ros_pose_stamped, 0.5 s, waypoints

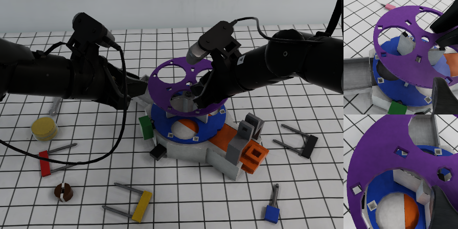R 434 -1 157, 46 53 -71, 75 -66 -1, 23. L 387 111 213, 43 -71 -55, -78 -60 17, 17. Camera 17 48 581, 64 1 -77, -1 -100 -2
right_pose: {position: {x: 0.4338, y: -0.0008, z: 0.1568}, orientation: {x: -0.842, y: -0.381, z: -0.346, w: 0.161}}
right_gripper: {position: 0.0228}
left_pose: {position: {x: 0.3874, y: 0.1107, z: 0.2131}, orientation: {x: 0.806, y: -0.353, z: 0.389, w: 0.273}}
left_gripper: {position: 0.0171}

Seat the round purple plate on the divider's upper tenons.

right_pose: {position: {x: 0.4327, y: 0.0002, z: 0.1529}, orientation: {x: -0.840, y: -0.382, z: -0.347, w: 0.164}}
right_gripper: {position: 0.0165}
left_pose: {position: {x: 0.3873, y: 0.1107, z: 0.2131}, orientation: {x: 0.806, y: -0.354, z: 0.389, w: 0.273}}
left_gripper: {position: 0.0179}
